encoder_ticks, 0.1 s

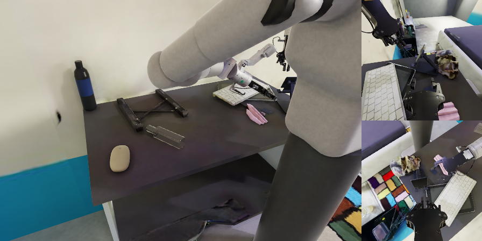R joints 98 39 -131 -60 39 -50 79, 404 -287 140, -38 27 -88, 58 82 0, 8. L joints -52 20 82 -76 -36 11 -40, 348 -162 67, -13 -84 -53, -99 15 0, 55. Camera -260 491 472, 77 -33 -55, -39 -92 0
3166,2492,553,1371,2491,1478,2947,8,1455,2271,2987,1181,1640,2178,1597,55

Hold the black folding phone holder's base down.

3158,2507,553,1353,2490,1463,2935,50,1470,2246,2989,1210,1642,2154,1599,12
